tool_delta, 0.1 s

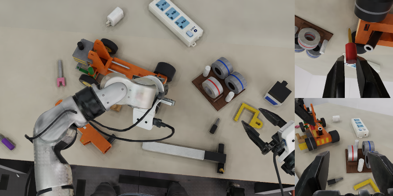R 243 775 211, -60 20 78, 79 0 61, 48. L 34 812 299, 32 86 40, -91 16 38, 13. Camera 935, 0 95 32, 100 0 0

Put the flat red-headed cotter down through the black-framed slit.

R500500500 L494518509486498511487
